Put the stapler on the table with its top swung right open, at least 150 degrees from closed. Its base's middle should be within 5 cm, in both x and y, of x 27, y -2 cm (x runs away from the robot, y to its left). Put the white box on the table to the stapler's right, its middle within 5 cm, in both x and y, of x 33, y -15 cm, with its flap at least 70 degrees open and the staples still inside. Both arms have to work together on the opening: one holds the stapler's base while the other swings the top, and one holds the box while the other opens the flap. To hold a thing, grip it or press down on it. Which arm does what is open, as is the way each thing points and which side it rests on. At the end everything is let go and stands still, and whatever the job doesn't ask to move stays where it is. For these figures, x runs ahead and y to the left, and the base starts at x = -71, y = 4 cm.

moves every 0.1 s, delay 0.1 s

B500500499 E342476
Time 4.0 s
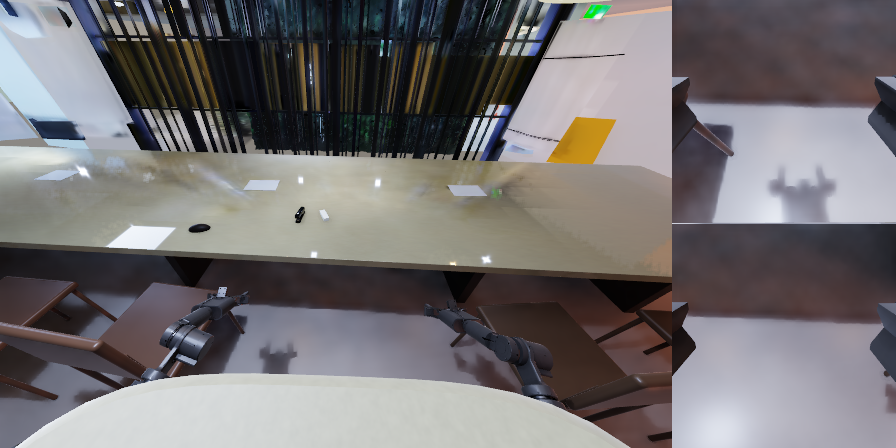C540 R602702365499569572600503499079e604643232 L398697375500565576600502498079e392643239 E497539

L504501499 E342476
L505502500 E390491
L503501500 E460499
L503501500 E493500
L503501501
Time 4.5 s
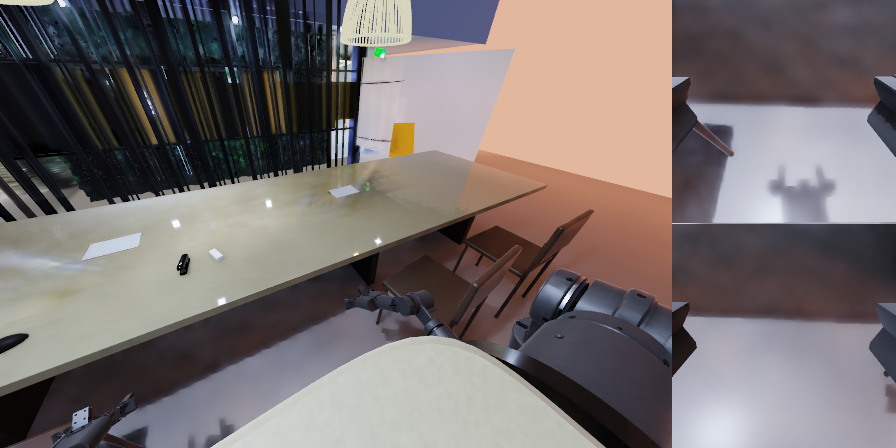C533 R518699403462569561586503551079e589639290 L339693306461565565587502550079e404639187 E471536

L502500501
E657571
E657571
E610524
E540502
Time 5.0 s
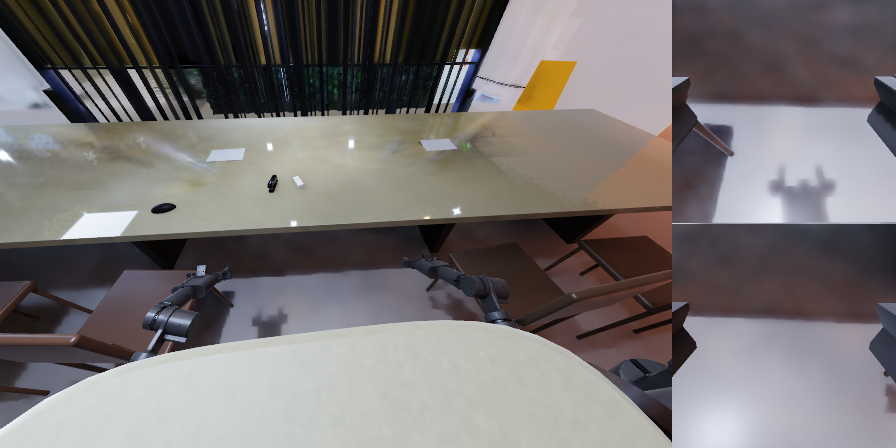C549 R587700378490569571599503511079e606640247 L383694364491565575599502510079e394640228 E493548

E507501
hold
hold
R497485501498493499468 L505480500498499500468
R494469502495487498468 L510461499495498499468
R495463503495486497477 L513454500495497499477
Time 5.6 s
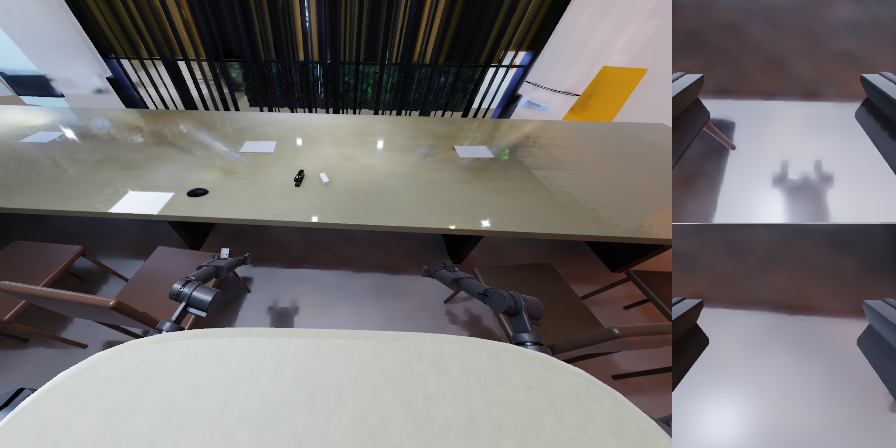C548 R598695364494572569600503505060e606637234 L397687376499567574600502498060e390638243 E500549

R495464502495485497500 L512454499495497499500
R494464502494485497506 L511454500495498499506
R494463503495485497500 L512454500495498499500
R495463503495485497500 L511454513500497499500
R495464502494485497500 L509455527506497500500
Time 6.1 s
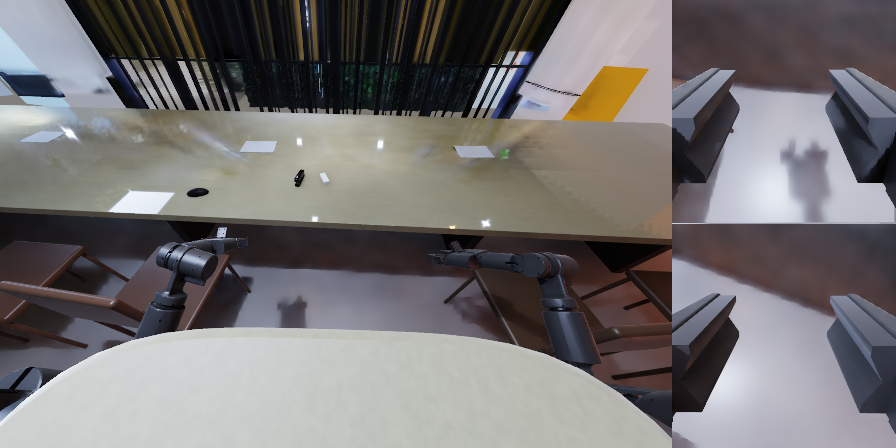C548 R595675366480579558594499533045e623631250 L404662377497573568600500503045e397637259 E500549

R494463503495485497500 L508456530507498501500e500490532
R494463503495486497500 L508456529507498501500e496488533
R496475503497491498500 L504474517504499501500
R498487502499496500500 L501493505
R499494499499497500500
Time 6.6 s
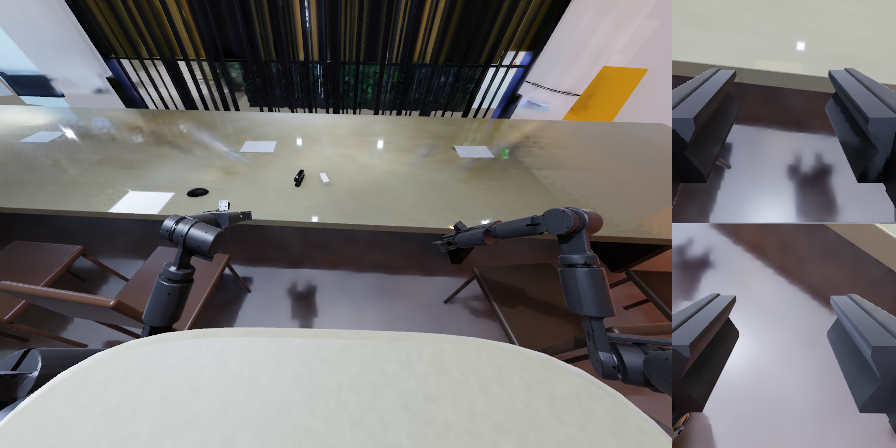C548 R592659367472584546584499554045e630620268 L409643389495566575600500506045e399632273 E500549

R499495500499497499500
R499495501 Le491500501
R499495501499498500500 Le490500501
R499496500
R500496500500499500500
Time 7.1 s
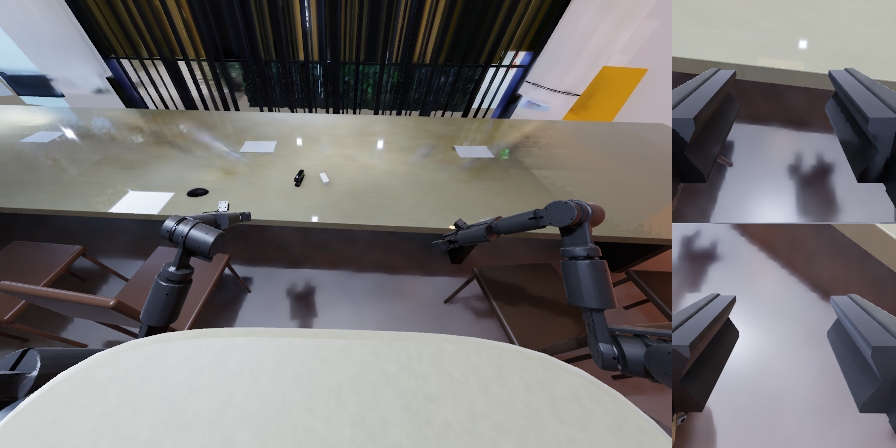C548 R592656367470585543582499558045e631618271 L408644389494566574600501507045e398632273 E500549

R500496500500498500500
R499496500
R499497500499499499500
R499497500e504494505
R500496501499498500500
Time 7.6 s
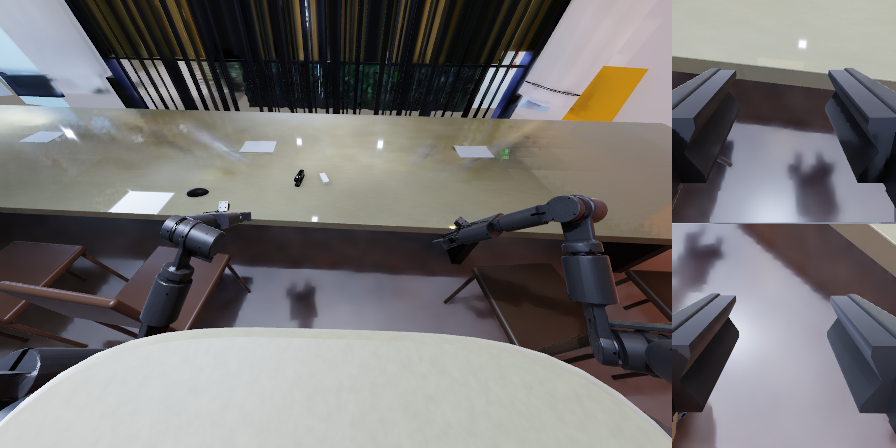C548 R591654367470586541580500560045e631616273 L408644388494567574600500507045e397632273 E500549

R500496501 Le493500501
R499496500 Le493500501
R499497500500498500500
R500497500
hold
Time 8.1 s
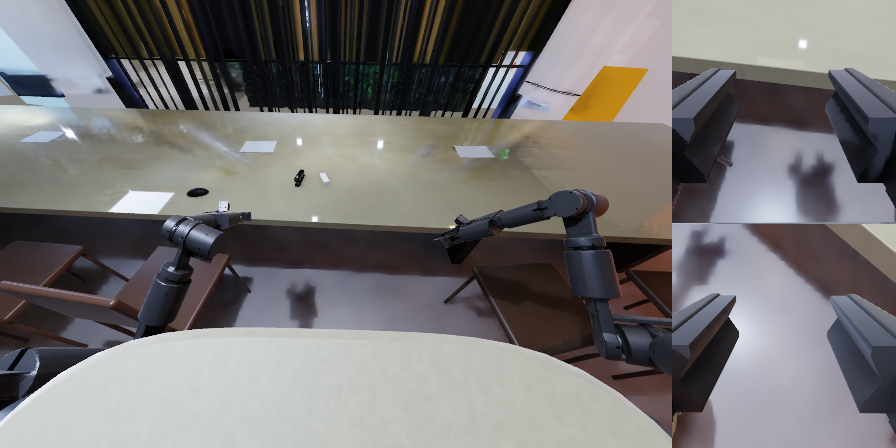C548 R591652367468586540578500562045e632614275 L408644389494567574600500507045e396632274 E500549

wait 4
B505499500
B510498500
B514497500
B517496500
B518495500
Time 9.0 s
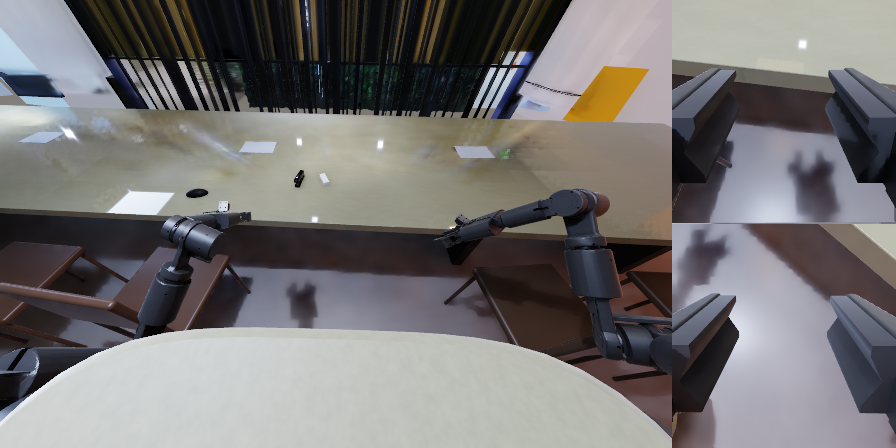C548 R591652368468586540578500562045e633614275 L408644389494567574600500507045e396632274 E500549

B519495500
B519494500
B519494500
B519494500
B518495500
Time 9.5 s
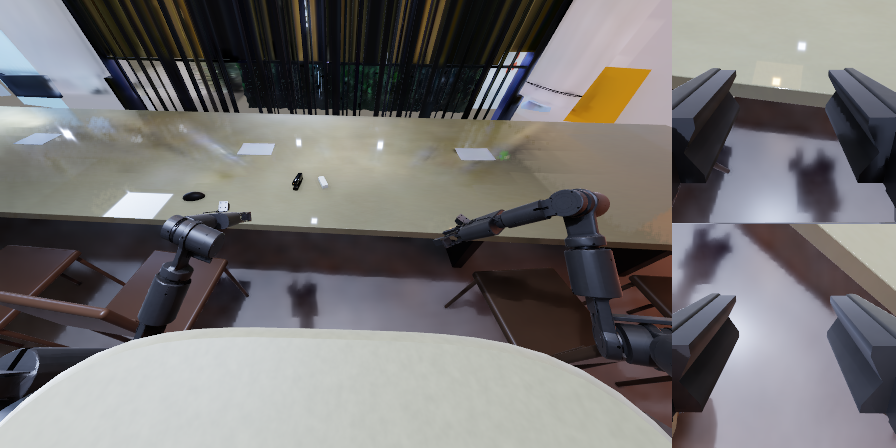C548 R595652368468586540578500563045e637614276 L411643388494567574600500508045e400631273 E500549

B518495500
B518495500
B518495500
B519495500
B519495500
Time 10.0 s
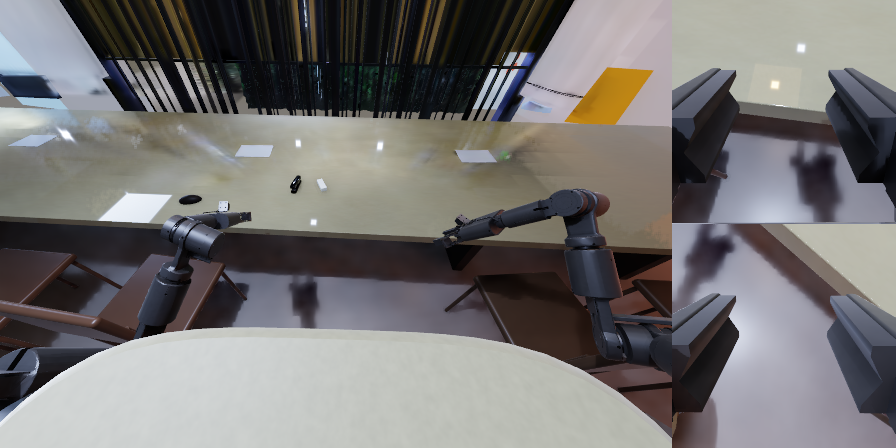C548 R591656370468586540578500563045e633618278 L407648390494567574600500508045e396636275 E500549

B519494500
B519494500
B518494500
B518495500
B518495500
